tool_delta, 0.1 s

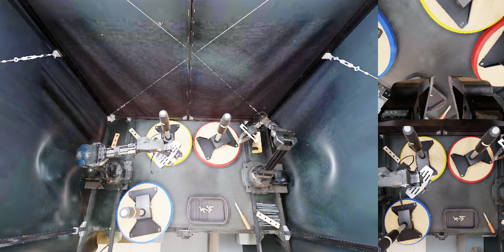R 364 1142 430, -69 47 -54, 65 8 -76, 0. L -57 966 251, 23 97 -5, 63 -11 77, 19. Camera 1240, 2 90 43, 100 -2 0

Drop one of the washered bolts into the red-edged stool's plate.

R503497498501499503500 L500500500500500500499
